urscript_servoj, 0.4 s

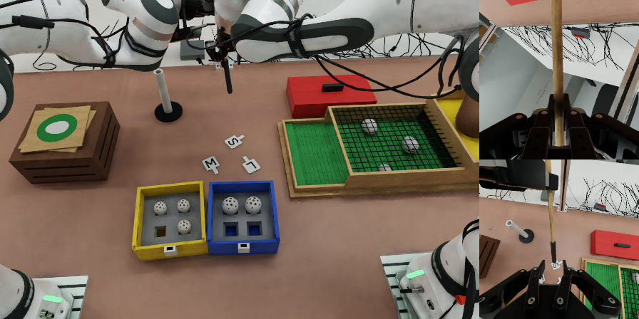R joints 25 25 26 -85 -32 122 53, 563 -15 332, 40 4 -92, 13 -99 1, 45. L joints -26 29 -14 -87 -61 172 -138, 711 12 403, 57 -68 -46, 51 73 -45, 11. Camera -195 7 869, 60 -4 -80, -7 -100 0
servoj([0.4428, 0.4384, 0.4518, -1.4872, -0.5552, 2.1343, 0.9331]) # right
rq_move(125) # right
servoj([-0.4468, 0.5109, -0.2508, -1.5111, -1.0618, 2.9991, -2.4144]) # left
rq_move(224) # left

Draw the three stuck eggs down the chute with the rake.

rq_move(124) # right
servoj([-0.4477, 0.5571, -0.2505, -1.4578, -1.0605, 2.9916, -2.4259]) # left
rq_move(255) # left
